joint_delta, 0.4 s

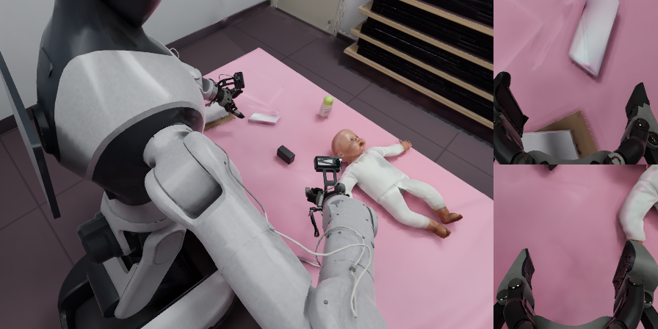R joints -55 2 28 -114 -29 -19 7, 363 -285 169, 47 58 -67, 78 -62 1, 90. L joints 64 -33 -33 -98 42 11 -12, 453 244 77, 72 -31 -62, -49 -86 -13, 111. Camera -83 -490 900, 36 47 -81, 79 -61 0

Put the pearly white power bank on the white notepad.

R500500500500501500500499 L384413522608529355436492
